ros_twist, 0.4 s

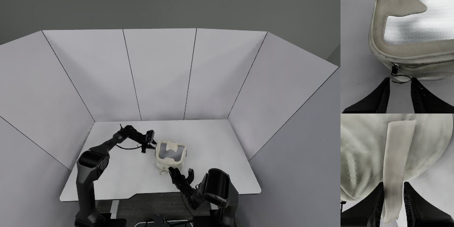R 234 -62 82, 79 48 -37, -37 -10 -92, 24. L 387 45 115, 1 -65 -76, -97 18 -17, 28. Camera -89 -34 904, 70 -3 -71, -3 -100 1

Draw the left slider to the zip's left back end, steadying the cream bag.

right_twist: {linear: {x: -0.001, y: 0.001, z: 0.000}, angular: {x: 0.00, y: 0.00, z: 0.00}}
right_gripper: {position: 0.022}
left_twist: {linear: {x: 0.010, y: 0.003, z: 0.006}, angular: {x: 0.20, y: -0.18, z: -0.05}}
left_gripper: {position: 0.017}
